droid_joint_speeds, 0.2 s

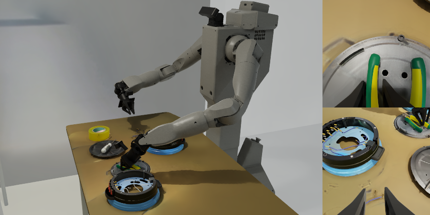R joints -34 -43 43 81 -22 -2 77, 576 -143 156, -15 84 -52, 98 18 -1, 23. L joints 47 42 -66 -61 37 27 33, 735 256 20, 39 -43 -81, -75 -66 -1, 23. Camera 1059 1696 882, -33 -88 -34, -94 35 0

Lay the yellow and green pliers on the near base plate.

[0.00, 0.00, 0.00, 0.00, 0.00, 0.00, 0.00, 0.74, 0.01, 0.00, 0.00, 0.01, -0.01, -0.01, 0.02, 0.66]
